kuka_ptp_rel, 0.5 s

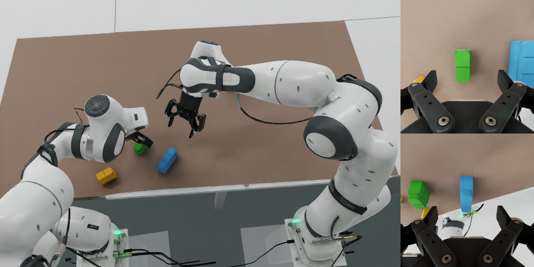R joints 20 17 22 -110 33 113 61, 329 78 111, -51 35 -79, -57 -82 1, 88. L joints -18 -39 -16 -166 -18 138 20, 315 232 104, 14 -12 -98, -58 -81 2, 87. Camera -161 27 1131, 43 -2 -90, -7 -100 -1

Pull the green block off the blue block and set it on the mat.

R: PTP_REL {A1 0.00, A2 -0.10, A3 -0.02, A4 -0.09, A5 -0.10, A6 0.03, A7 0.15}
L: PTP_REL {A1 0.23, A2 -1.19, A3 0.29, A4 1.08, A5 0.38, A6 -2.24, A7 -0.08}
L: GRIP(87.8)
